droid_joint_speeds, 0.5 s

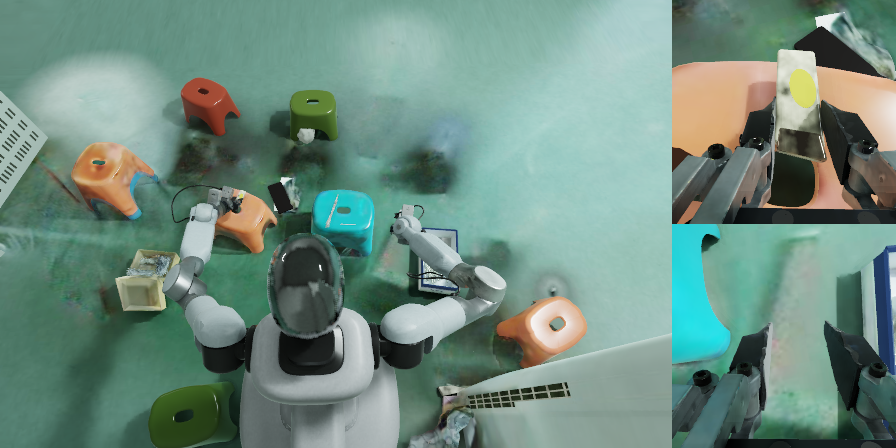R joints -14 37 -40 84 107 -30 45, 552 -347 232, 41 -9 -91, -18 -98 2, 32. L joints 15 -57 13 -37 -37 19 25, 732 369 230, 68 -23 -70, -33 -94 -1, 28. Camera -157 -40 1678, 46 -2 -89, -2 -100 1

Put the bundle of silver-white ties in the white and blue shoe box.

[0.18, 0.53, 0.06, -0.02, 0.21, 0.18, 0.68, 0.64, 0.00, 0.00, 0.00, -0.01, 0.00, 0.01, 0.00, 0.77]
